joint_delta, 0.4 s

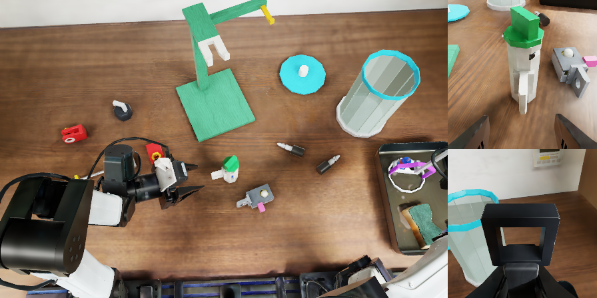R joints -65 54 34 -7 -52 -19, 242 -441 253, 95 -16 -28, -17 -99 -2, 18. L joints -7 99 18 37 61 41, 252 69 65, 25 -91 -34, -96 -27 1, 49. Camera -1 5 890, 36 0 -93, -4 -100 -1

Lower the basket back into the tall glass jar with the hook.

R498488562452500497482 L500500500500500500501
